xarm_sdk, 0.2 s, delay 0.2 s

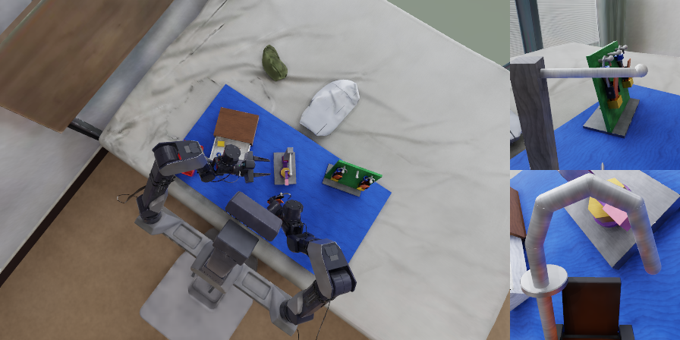R 275 -56 135, 31 54 -78, -5 -81 -58, 37. L 367 45 204, 54 -76 -37, -82 -58 0, 49. Camera 208 -14 1204, 13 9 -99, 55 -83 -1
right.set_servo_cartesian([274.8, -56.0, 135.4, -143.5, -12.8, -12.9])
right.set_gripper_position(329)
left.set_servo_cartesian([367.4, 44.9, 204.3, 179.7, -68.2, -54.4])
left.set_gripper_position(444)

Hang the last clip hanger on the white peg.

right.set_servo_cartesian([316.2, -66.5, 152.3, -149.5, -39.9, 2.6])
right.set_gripper_position(0)
left.set_servo_cartesian([365.5, 44.0, 203.1, 179.4, -68.2, -54.6])
left.set_gripper_position(449)
